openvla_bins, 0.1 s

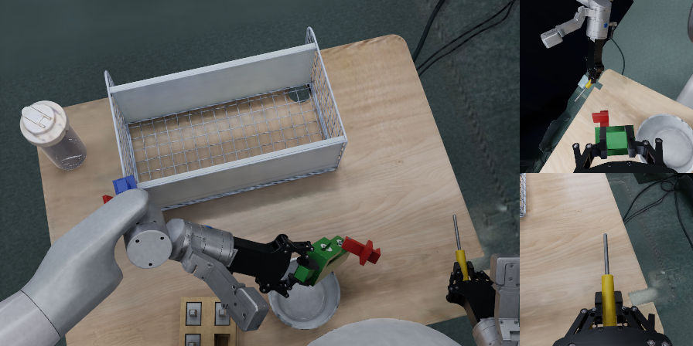R 356 170 1117, -4 -55 83, 100 -5 2, 15. L 67 149 966, 86 27 43, -42 86 31, 22. Camera 1217, 0 -31 -95

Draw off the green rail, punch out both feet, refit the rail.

126 124 128 131 126 127 0 128 128 128 128 128 128 0
